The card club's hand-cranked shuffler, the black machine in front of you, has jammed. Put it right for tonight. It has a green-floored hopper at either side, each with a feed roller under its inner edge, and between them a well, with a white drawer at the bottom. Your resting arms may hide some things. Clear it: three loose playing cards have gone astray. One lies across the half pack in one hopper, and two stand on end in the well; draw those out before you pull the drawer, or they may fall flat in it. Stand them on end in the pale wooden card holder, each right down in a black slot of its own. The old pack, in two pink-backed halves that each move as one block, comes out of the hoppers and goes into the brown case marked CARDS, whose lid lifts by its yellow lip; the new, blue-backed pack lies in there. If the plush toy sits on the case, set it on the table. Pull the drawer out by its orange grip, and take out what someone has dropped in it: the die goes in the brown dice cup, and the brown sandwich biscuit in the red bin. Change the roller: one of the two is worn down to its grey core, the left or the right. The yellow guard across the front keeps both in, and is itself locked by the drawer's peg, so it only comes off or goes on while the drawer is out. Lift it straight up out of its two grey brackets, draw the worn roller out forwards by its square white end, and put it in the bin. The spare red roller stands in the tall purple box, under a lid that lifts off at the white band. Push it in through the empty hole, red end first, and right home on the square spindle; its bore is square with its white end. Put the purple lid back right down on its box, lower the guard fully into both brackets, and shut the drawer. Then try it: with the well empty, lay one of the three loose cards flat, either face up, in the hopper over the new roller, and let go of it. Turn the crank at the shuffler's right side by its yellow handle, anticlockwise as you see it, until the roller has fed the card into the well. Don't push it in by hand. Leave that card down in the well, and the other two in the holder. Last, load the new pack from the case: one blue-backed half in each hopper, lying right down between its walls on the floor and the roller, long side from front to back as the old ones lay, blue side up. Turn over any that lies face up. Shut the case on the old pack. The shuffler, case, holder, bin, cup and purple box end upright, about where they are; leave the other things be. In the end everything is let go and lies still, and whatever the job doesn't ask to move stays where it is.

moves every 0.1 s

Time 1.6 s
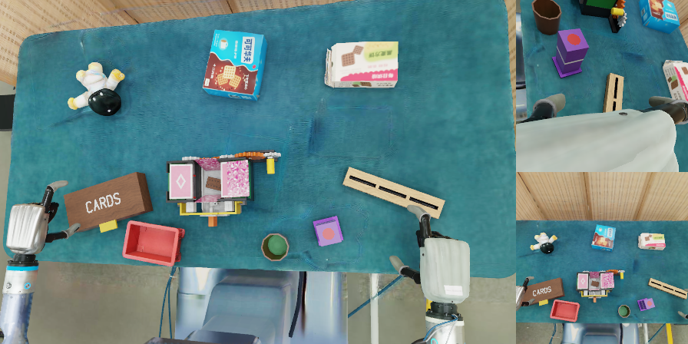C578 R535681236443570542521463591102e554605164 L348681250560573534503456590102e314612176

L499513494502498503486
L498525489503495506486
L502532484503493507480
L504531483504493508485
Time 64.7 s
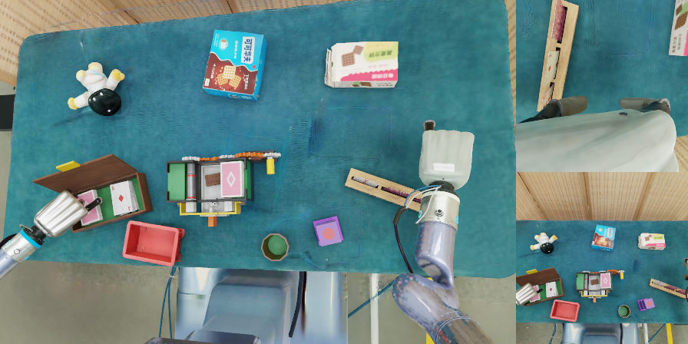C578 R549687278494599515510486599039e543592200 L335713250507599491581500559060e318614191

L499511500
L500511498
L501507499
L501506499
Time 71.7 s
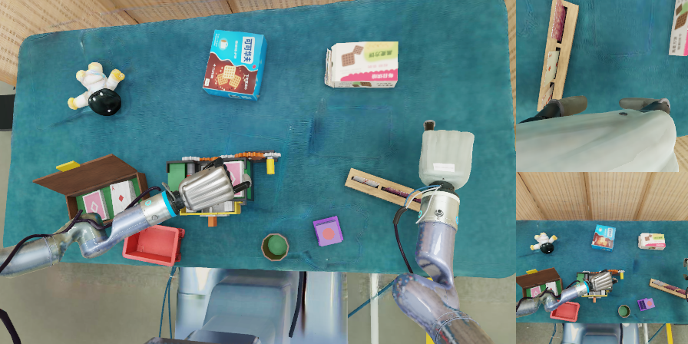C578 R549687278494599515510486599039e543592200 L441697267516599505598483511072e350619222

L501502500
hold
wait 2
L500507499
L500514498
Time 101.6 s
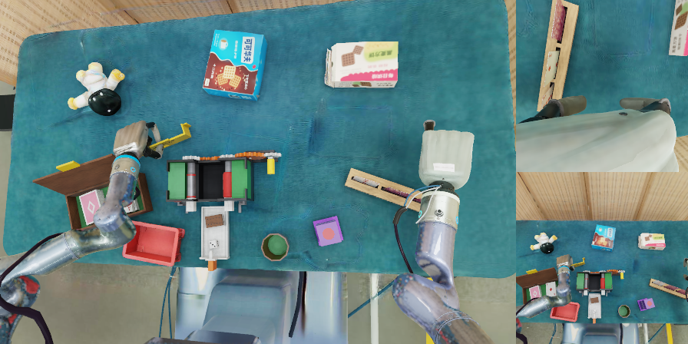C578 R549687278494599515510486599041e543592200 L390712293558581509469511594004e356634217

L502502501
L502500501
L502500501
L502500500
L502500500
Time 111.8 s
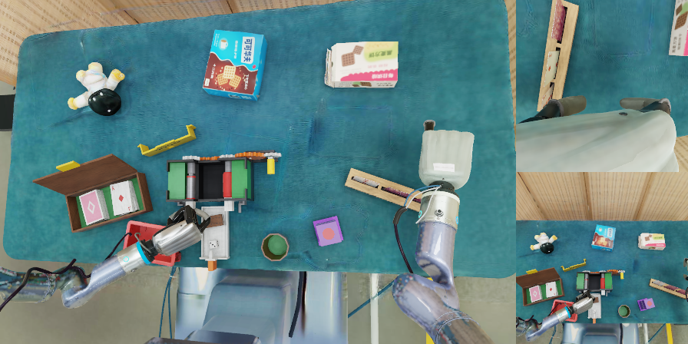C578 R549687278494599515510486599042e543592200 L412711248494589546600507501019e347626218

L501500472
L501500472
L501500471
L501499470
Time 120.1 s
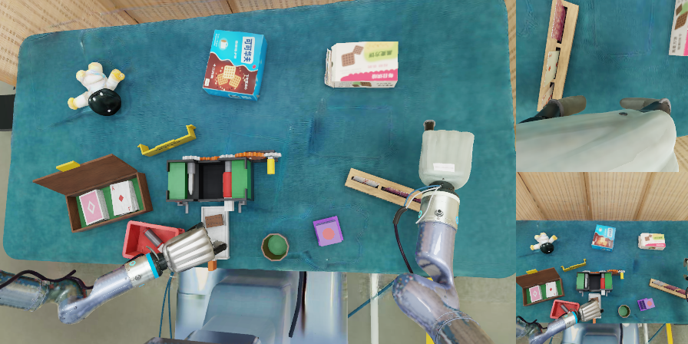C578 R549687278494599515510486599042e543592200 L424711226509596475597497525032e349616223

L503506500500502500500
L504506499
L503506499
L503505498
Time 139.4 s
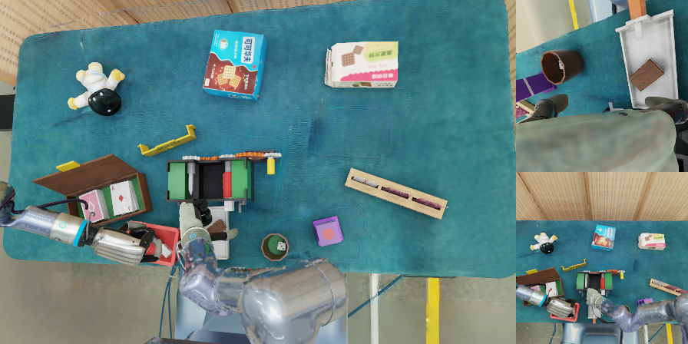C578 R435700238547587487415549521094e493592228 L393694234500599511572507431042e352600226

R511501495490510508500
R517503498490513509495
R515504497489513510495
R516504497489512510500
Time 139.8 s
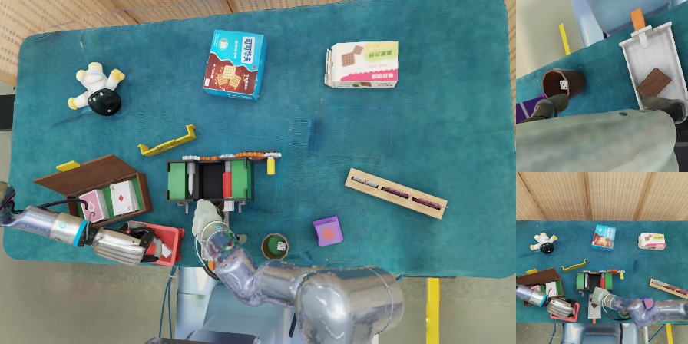C578 R441701236531589467413541528090e507594226 L393694234500599511572507431042e353600226

R516503498490513510500
R518503499491514509495 L509504500
R518502501491514510495 L519508501
R517500502492513509500 L528512501499499500500
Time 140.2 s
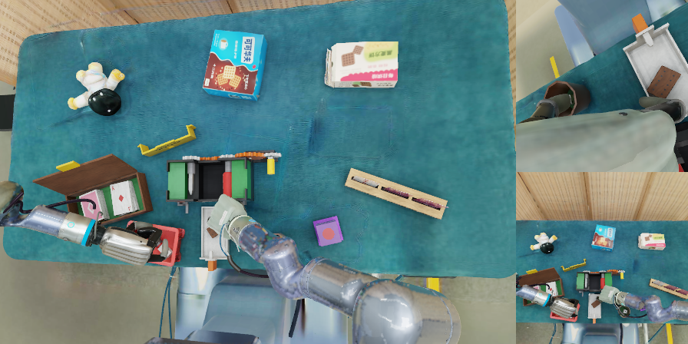C578 R448702235510586451414533540085e520598222 L398696235500599510572507431042e355601227

R518499502493512508500 L533514501
R513499501495509507500 L528511501
R515499502496509507495 L528511501
R516498502496511508495 L531514501
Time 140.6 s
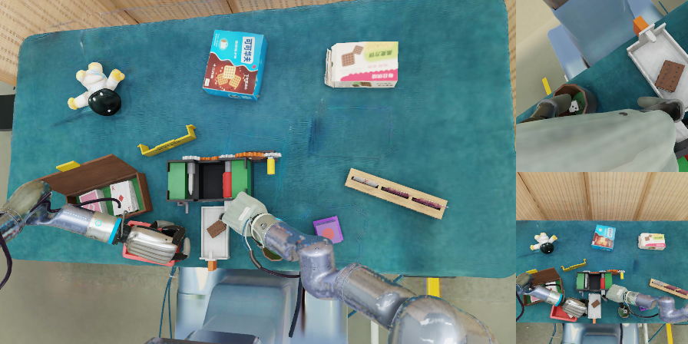C578 R453702235494582444417527549081e529599216 L410701235500600510572507431042e361604229

R516498504496510506500 L529512500499500500500
R516497503496511507500 L528514501
R519495503497512508500 L530518503
R518497503497510506500 L524515501499499500500
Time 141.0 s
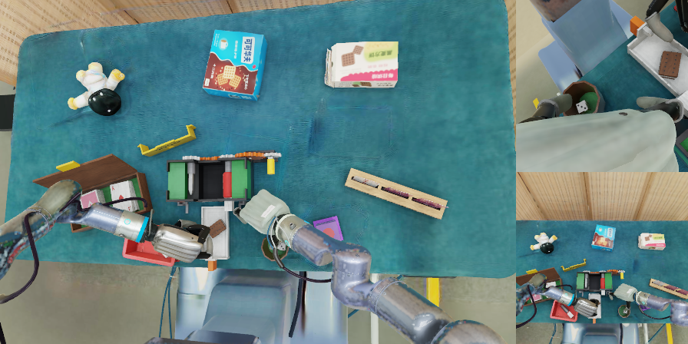C578 R460701236476578442423522560080e538601208 L422708235499600508572506431042e368610229

R519494504498511507495 L513518500
R525493504497515510495 L507525501
R533493503497517510495 L503517500
R534491502498517509500 L501505499
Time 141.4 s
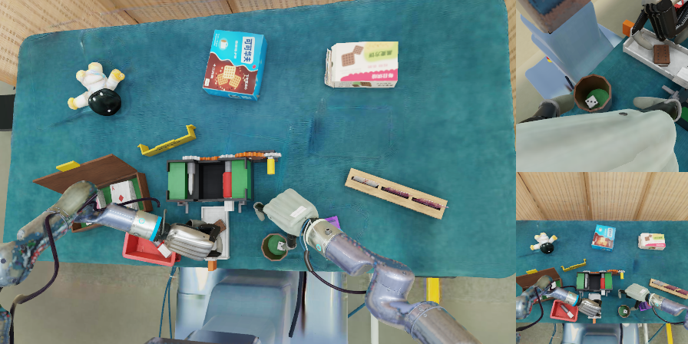C578 R471697237455571446435515574072e545601198 L425715235499600508573506431042e370617228

R535490502499516508500
R536489502500516508500
R525493501500511505500
R525493500501511505495
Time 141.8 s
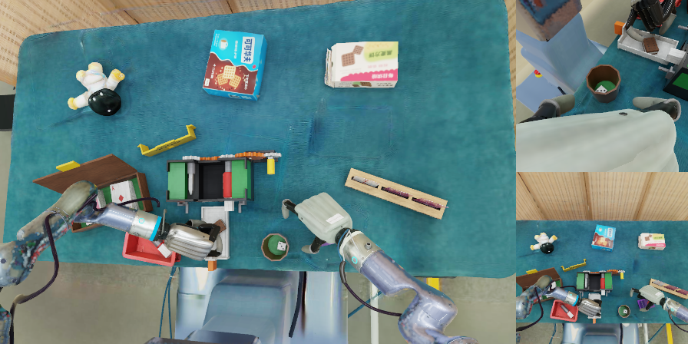C578 R483694237438565456449509585070e551600186 L425715235499600508573506432042e370618228

R530489500502513506495
R530493500501511504500
R525493501501510504500
R524493500501510504500
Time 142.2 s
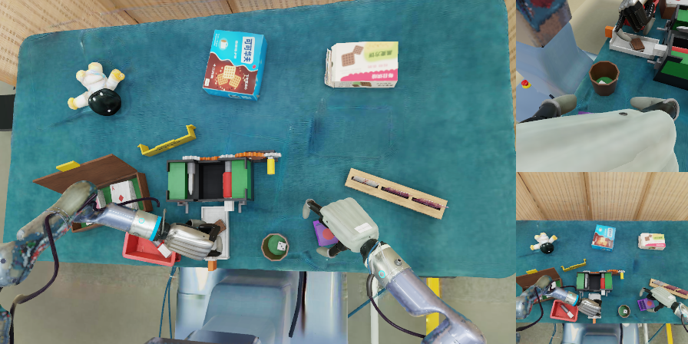C578 R493690237428561468462504593067e553599178 L425715235499600508573506432042e370618228

R525494500500510504500
R519495500500508503500
R513503499500505501500
R509508500501503501500
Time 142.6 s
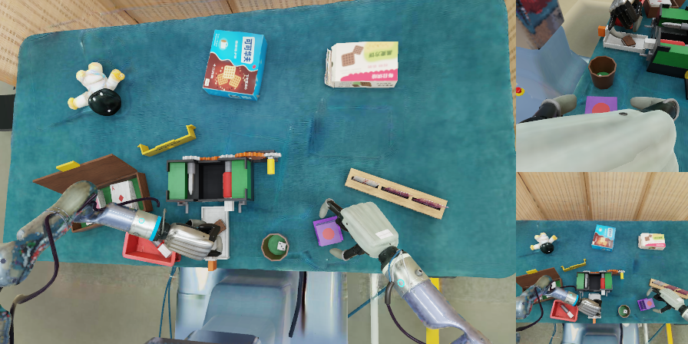C578 R500690237423559475471503596067e554599174 L425715235499600508573506432042e370618228

R505508500500502501500
R504507499500502501500
R504507499
R504507499500502500500
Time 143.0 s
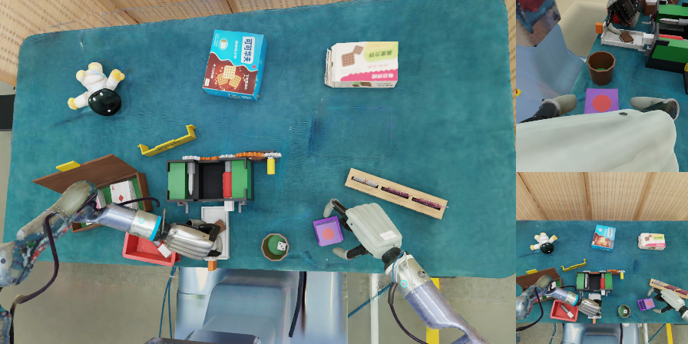C578 R502693237422558477474502596067e554603173 L425715235499600508573506432042e370618228

R503506500
R503506500500502501500
R502503500
hold
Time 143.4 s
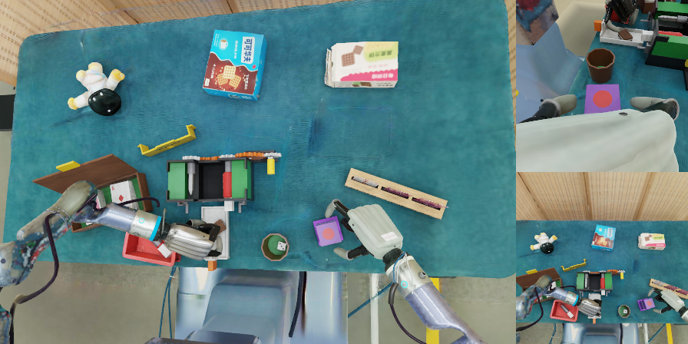C578 R502694237421557479475502597067e554605172 L425715235499600508573506432043e370618228

hold
hold
L500507500
L500513499500499500500
L500515497
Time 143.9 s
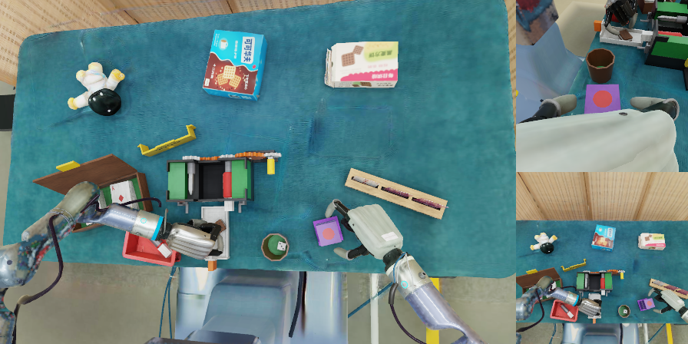C578 R503694237421557479475502597067e554605172 L424717235499600508573506432043e370620227

L500514499
L501507499500500500468
L501502498500500500468
L500501498500500500487
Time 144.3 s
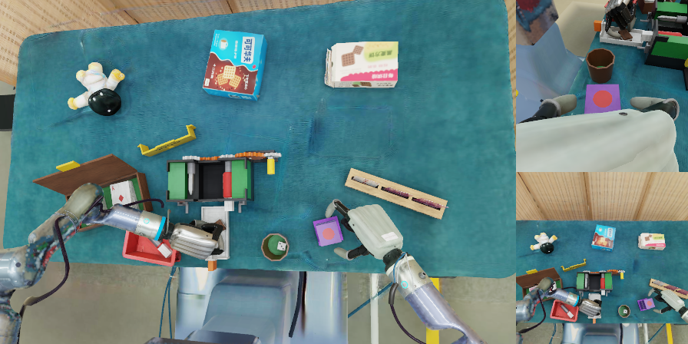C578 R503694237421557479475502597066e554605172 L425720235499600508574506432031e370624226

L500501500500500500487
L500500500500500500487
hold
hold
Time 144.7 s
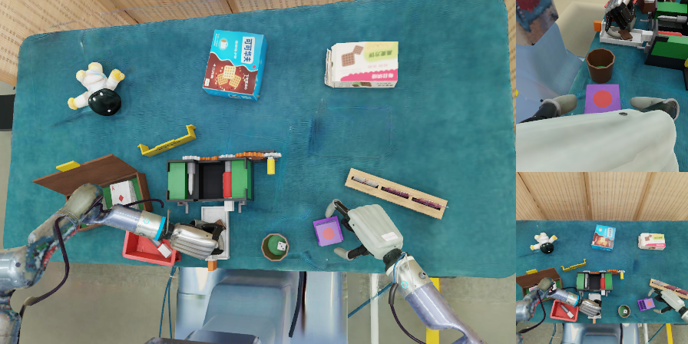C578 R503694237421557479475502597066e554605172 L425720235499600508574506433031e370624226

hold
hold
L500488500
L499476500
L487467499498498501490
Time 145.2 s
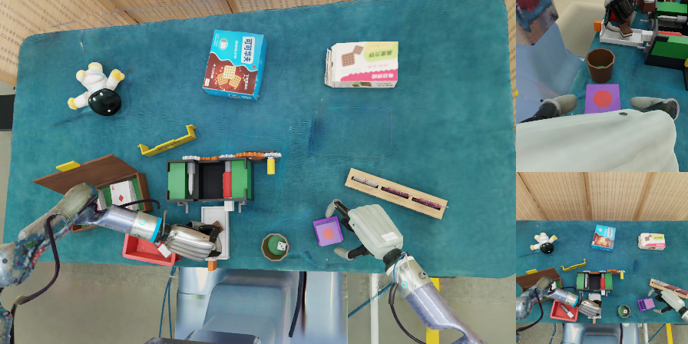C578 R503694237421557479475502597066e554605172 L424716234499600508573506432031e370619228

L474466497496496503490
L468473497495496504490
L468479496495496504490
L470482494495496503490
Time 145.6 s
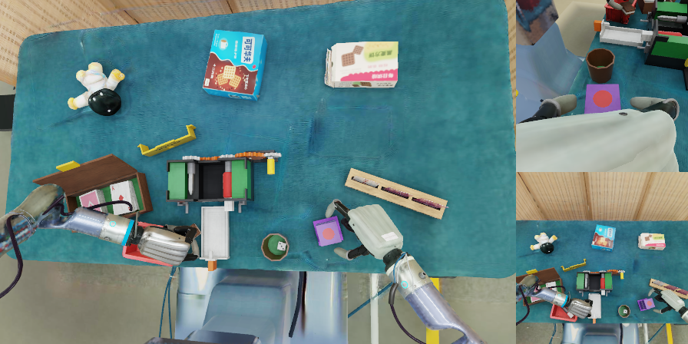C578 R503694237421557479475502597066e554605172 L411704232493600500577505437031e364604229

L469486494495496503490
L466489493495496504490
L467490493495496504490
L468494494494496504490
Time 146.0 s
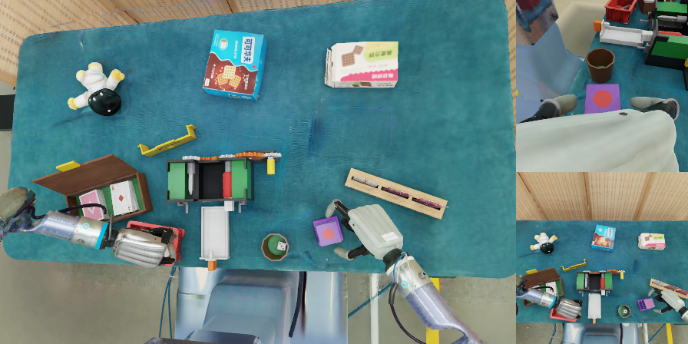C578 R503694237421557479475502597066e554605172 L398700230488599492581505441031e358599228

L471498494495496503490
L475500495496497503490
L479499496497497502490
L487499498
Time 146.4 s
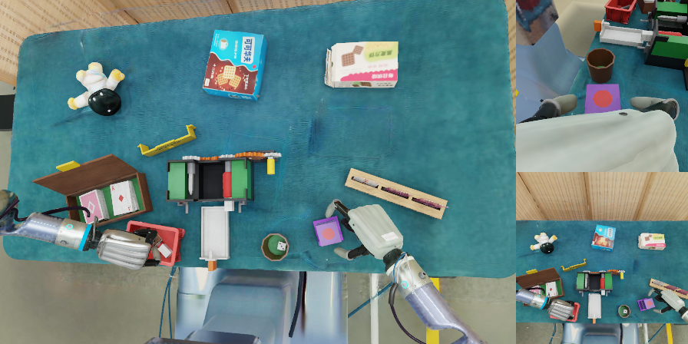C578 R503694237421557479475502597066e554605172 L389699228485598486583505444031e355599227

L492504499499499501490
L495508500
L495508499499500500490
L496506498498499500490
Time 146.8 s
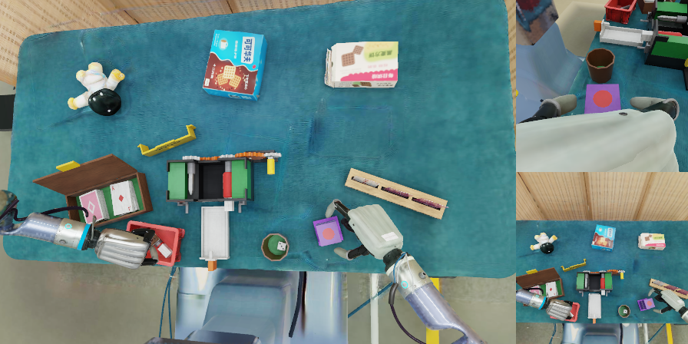C578 R503694237421557479475502597066e554605172 L386702228484598485583505445031e353601227

L497506498
L497506499
L497506499
L497505499499500501490
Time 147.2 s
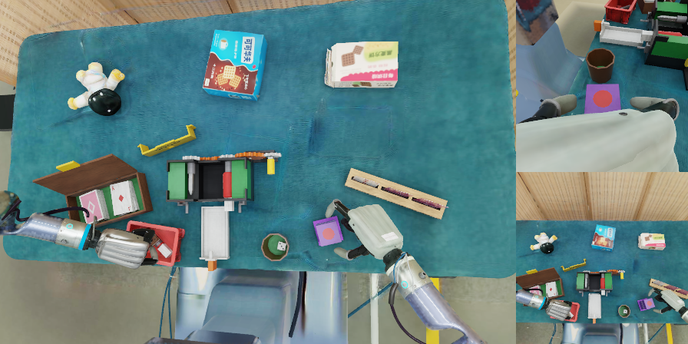C578 R503694237421557479475502597066e554605172 L385705227483597484584505446031e353604226

L498503499
hold
hold
hold
L501506500
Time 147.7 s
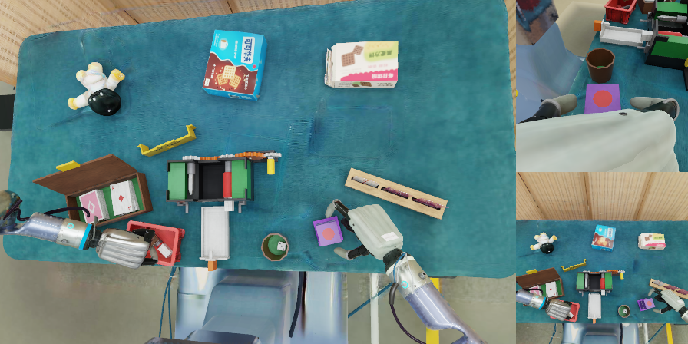C578 R503694237421557479475502597066e554605172 L384706227483597483584506445031e353605226

L501511500
L501511499
L501507500
L501506500
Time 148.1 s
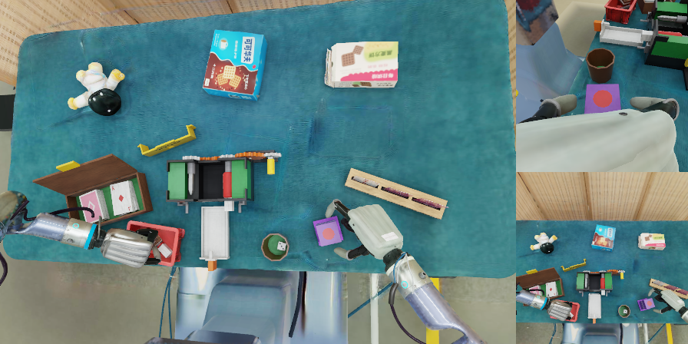C578 R503694237421557479475502597066e554605172 L384709227482597483583506445031e353609226

L501506501
L501506500
L501506500
L501507500
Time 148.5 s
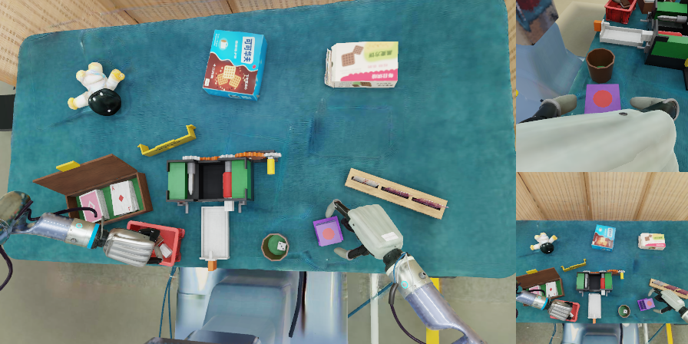C578 R503694237421557479475502597066e554605172 L384712227482597483583506445031e353612225

L501504501
L502501500500499499520
L501500500500499499520
L501500500500500499510
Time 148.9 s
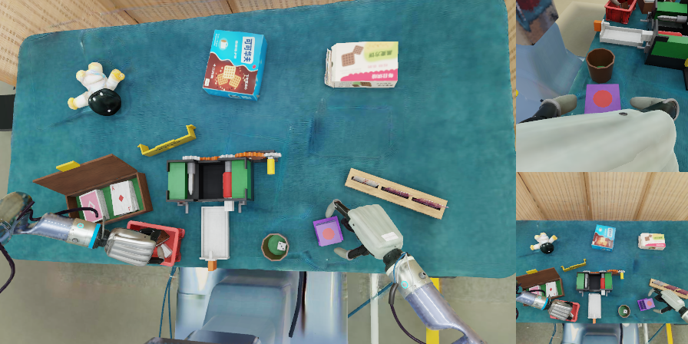C578 R503694237421557479475502597066e554605172 L384713227483597483584505446039e352613225

hold
hold
hold
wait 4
R500507500 L500486500
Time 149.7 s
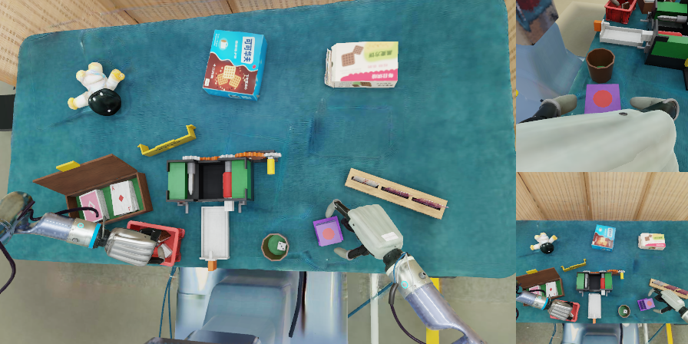C578 R503695237421557479476502597066e554605172 L385712227484597483584505446040e352612225

R500515500 L500473500
R499515499 L492468504502494501500
R498512499 L484469506502489501500
R499507500 L487480505501491500500
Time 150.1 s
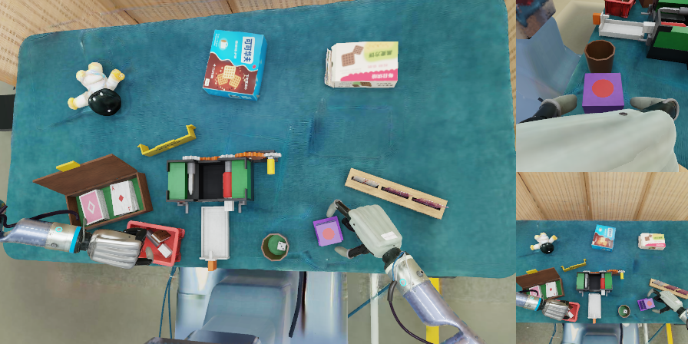C578 R503700236421557479476502597066e553610173 L382700228485597483588505453040e349600225

R498502500500499499466 L485487507502489499500
R498499501500499499466 L479488507502484499500
R499499500500500500489 L475487509503481500500
R500499500500500500489 L475487509503481500500
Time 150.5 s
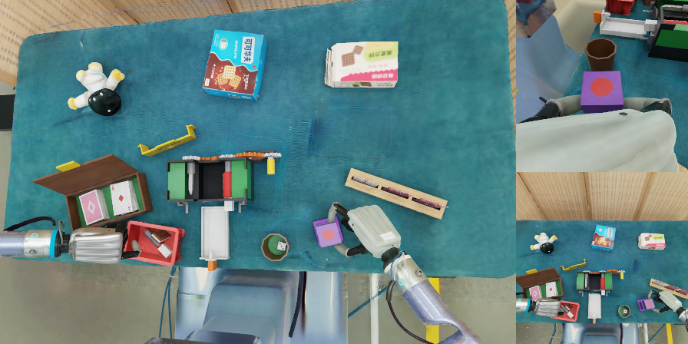C578 R503701236421558479476502597045e553610173 L374695231491598484596505474040e342594220

R499499501500500500489 L475487509503481499500
L475488509503480499500
R500487501 L476488508503480499500
R500475500 L476487509503481499500
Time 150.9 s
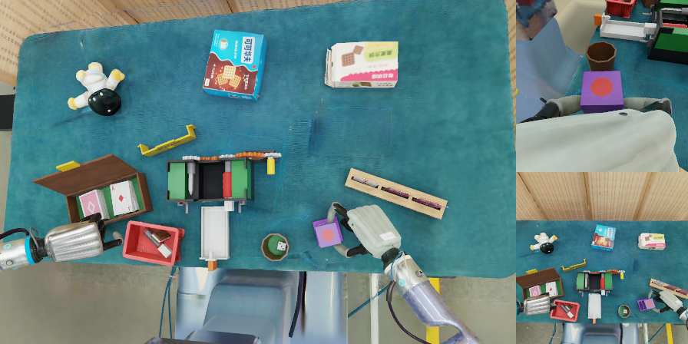C578 R502697236421558479475502597045e554607173 L364690235496599486600504502040e334590214

R501468501 L476487509502482500500
R502467500 L477487509502482500500
R502478500 L485493505502488500500
R493484508 L485493505502489499500
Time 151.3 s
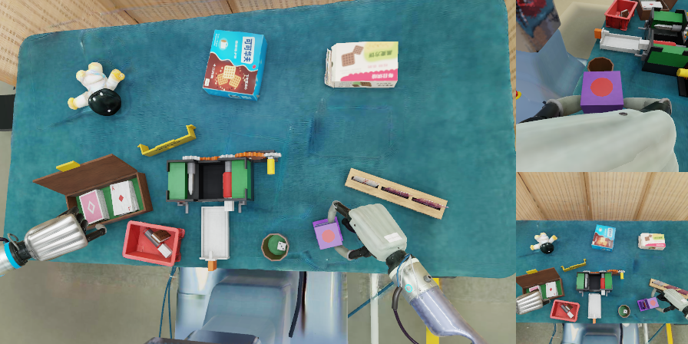C578 R502686237421558479476502597045e554597172 L356686238500599489597503523040e330586209

R484482515 L482490506502486499500
R478488523 L487493505502490500500
R477501525 L496498502500497500500
R474505525 L500500500
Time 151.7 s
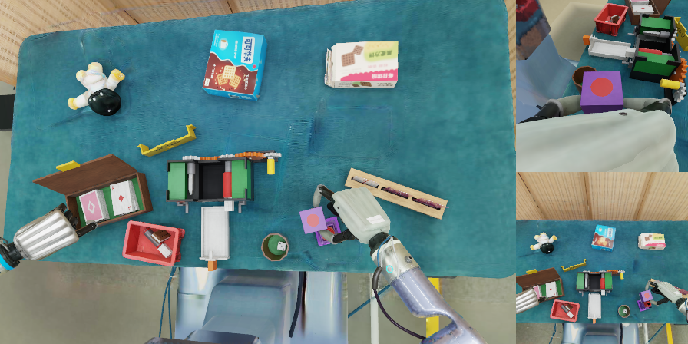C578 R494683246422559479476502597045e553597176 L353684239502599490594501533040e329585207

R483502515
R488513509500498501490
R489527511500496500490
R485532512499495501490
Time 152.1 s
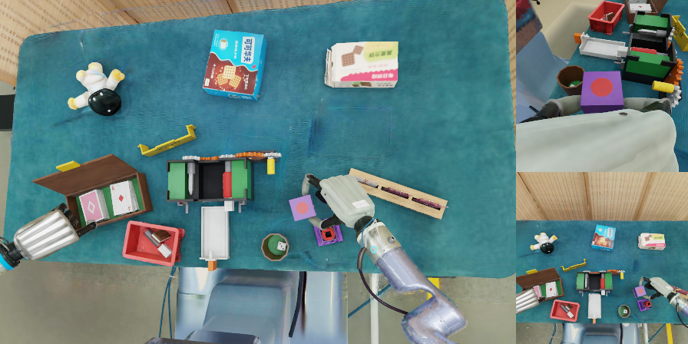C578 R489690252422558477473502596045e552605182 L352684239502599490594501533040e329585207

R486532510500495501490
R489530507500495500490
R491526505500496500490
R493521505501497500490
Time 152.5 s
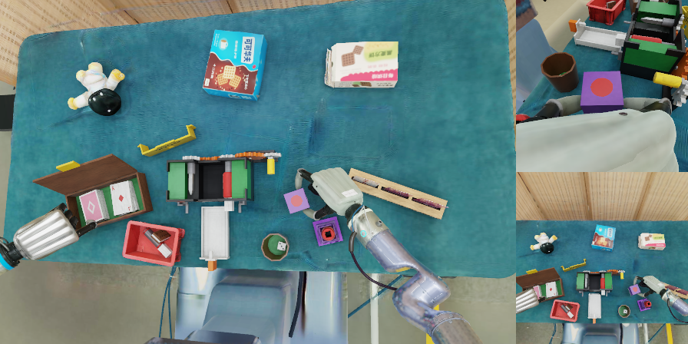C578 R485702256423557472468502595045e548615190 L352684239502599490594502533040e329585207

R495512502
R497509500
R498511501
R499513500
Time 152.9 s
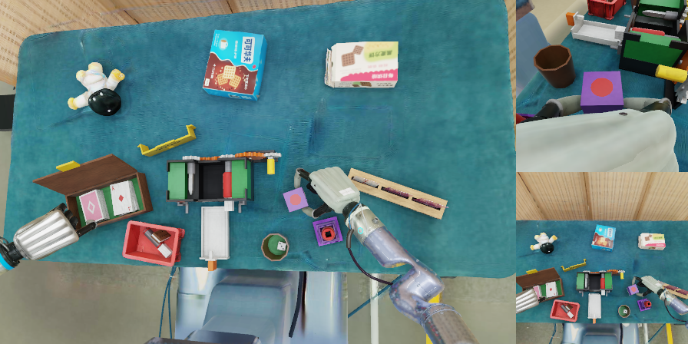C578 R484706256423557472467501594045e546619192 L352684239502599490594502533040e329585207

R498510500
R498508499500499500490
R498507499
R499508500
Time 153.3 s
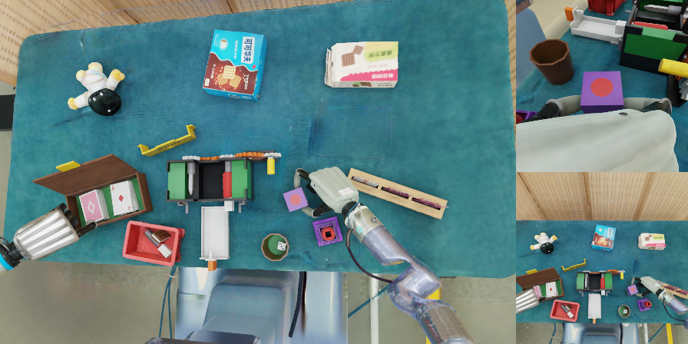C578 R484709256423557472466501594045e545622193 L352684239502599490594502533040e329585207

R499508500
R498506500
R498503499
hold
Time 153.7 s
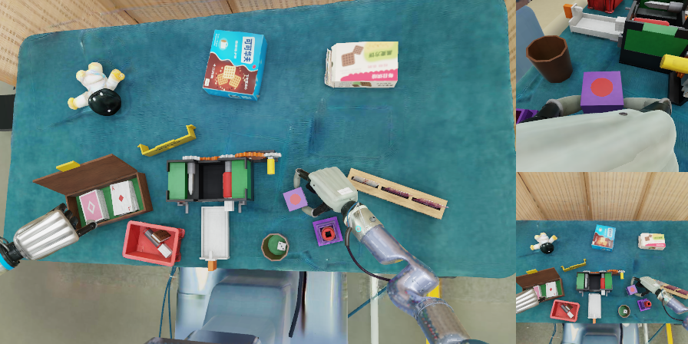C578 R484711257423557472466501594045e544624193 L352684239502599490594502533040e329585207

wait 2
R500504499499499500490
R500506500
R500507500499499499490
R499506500
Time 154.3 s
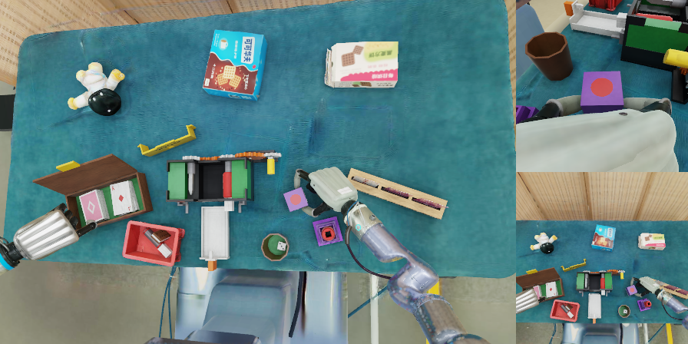C578 R484713257424557470466503594045e543625195 L352684239502599490594502533040e329585207

R500507500
R499507500499500499490
R499507500
R500506500
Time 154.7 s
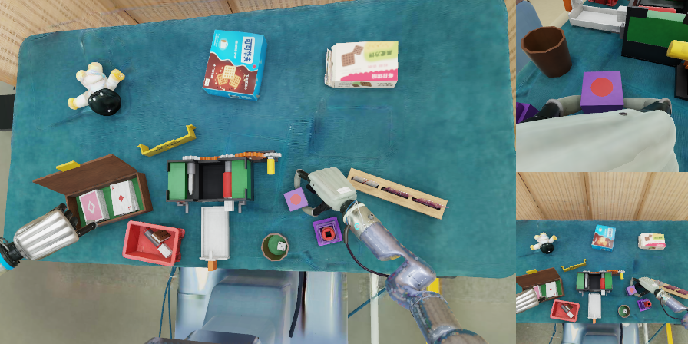C578 R484716257424558470466504594045e541626195 L352684239502599490594502533040e329585207

R500505500
R499504500
R499503500
R500502499
